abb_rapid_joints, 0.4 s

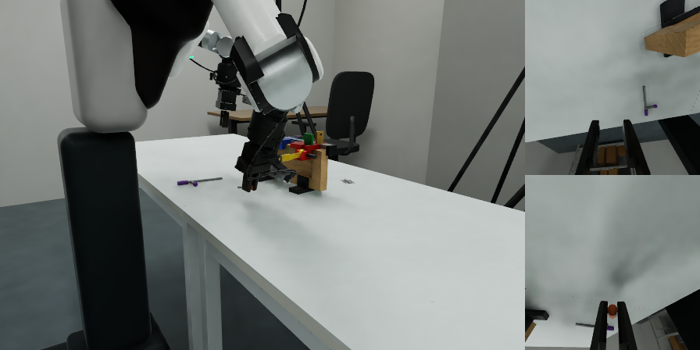R joints -32 -37 48 -111 -43 74 41, 177 -50 49, -7 16 -98, -94 -35 1, 12. L joints -59 82 -56 -112 78 77 55, 277 314 171, 5 -3 -100, -24 -97 2, 27. Camera -296 -916 328, 49 83 -25, 86 -51 0
T_ROB_R: MoveAbsJ [-32.0,-36.9,47.7,-110.7,-43.4,74.0,41.1], vmax, fine, tool0;
T_ROB_R: g_MoveTo 12.0;
T_ROB_L: MoveAbsJ [-58.7,81.7,-56.5,-111.6,77.5,77.0,55.3], vmax, fine, tool0;
T_ROB_L: g_MoveTo 27.2;

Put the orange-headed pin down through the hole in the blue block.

T_ROB_R: MoveAbsJ [-32.2,-37.2,47.5,-111.6,-43.1,74.9,41.5], vmax, fine, tool0;
T_ROB_R: g_MoveTo 0.0;
T_ROB_L: MoveAbsJ [-58.8,81.7,-56.4,-111.6,77.8,77.1,55.0], vmax, fine, tool0;
T_ROB_L: g_MoveTo 26.1;
